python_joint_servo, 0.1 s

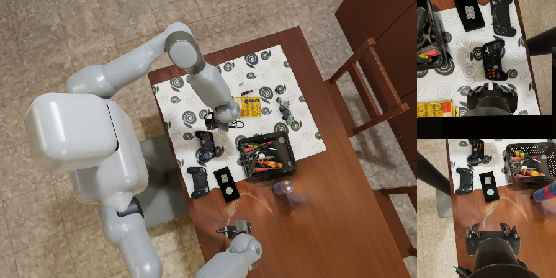R joints 95 33 -166 109 48 -7 -40, 342 -384 121, 3 20 -98, 99 -15 0, 70. L joints -47 -88 122 -87 -68 22 41, 385 72 46, -22 4 -97, -94 27 22, 15. Camera 258 -273 1454, 7 21 -98, 95 -33 0
right.servo_j([1.649, 0.572, -2.894, 1.904, 0.835, -0.121, -0.698])
right.gripper.move(0.070)
left.servo_j([-0.818, -1.535, 2.123, -1.519, -1.189, 0.380, 0.720])
left.gripper.move(0.015)

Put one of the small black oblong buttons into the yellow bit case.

left.servo_j([-0.818, -1.575, 2.099, -1.578, -1.105, 0.328, 0.740])
left.gripper.move(0.014)
